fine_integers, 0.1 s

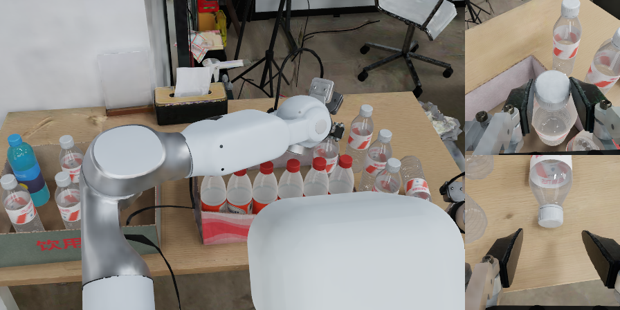R 528 -459 79, 64 -12 -76, -19 -98 0, 53. L 678 -216 257, 65 -44 -63, -56 -83 0, 32. Camera -178 116 986, 73 -8 -67, -11 -99 0
52812,-45865,7872,28792,-2699,10572,5343,67782,-21617,25676,25104,-7682,12035,3212

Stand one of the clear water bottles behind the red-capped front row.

52801,-45848,7872,28798,-2701,10564,5265,67965,-22253,25789,24993,-7644,12183,0
